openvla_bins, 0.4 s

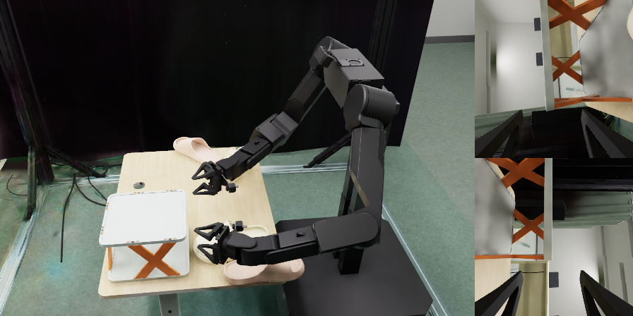R -146 95 1540, -77 35 -53, 1 -82 -57, 63. L -113 244 1330, -90 -15 42, 10 85 52, 64. Camera 1122, 0 -83 -56

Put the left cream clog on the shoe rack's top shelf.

128 74 196 129 128 127 220 148 112 155 74 186 80 215
